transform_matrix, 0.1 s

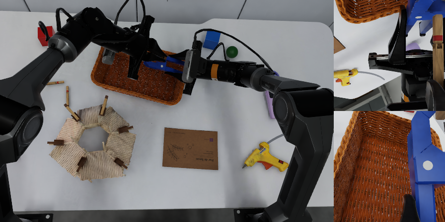R 457 -72 129, 37 83 -43, 91 -21 36, 44. L 419 -33 228, 7 -73 -68, 89 -26 37, 6. Camera 3 7 862, 38 -8 -92, -2 -100 7
right matrix: -0.209 0.907 0.366 0.457 0.523 -0.213 0.825 -0.072 0.826 0.364 -0.430 0.129; gripper: 0.044
left matrix: 0.448 0.891 0.070 0.419 0.636 -0.262 -0.726 -0.033 -0.628 0.370 -0.684 0.228; gripper: 0.006

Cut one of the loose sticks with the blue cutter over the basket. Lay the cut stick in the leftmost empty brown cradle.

right matrix: -0.212 0.907 0.363 0.457 0.514 -0.213 0.831 -0.070 0.831 0.363 -0.421 0.132; gripper: 0.042
left matrix: 0.411 0.908 0.078 0.424 0.626 -0.220 -0.748 -0.039 -0.662 0.356 -0.659 0.236; gripper: 0.000
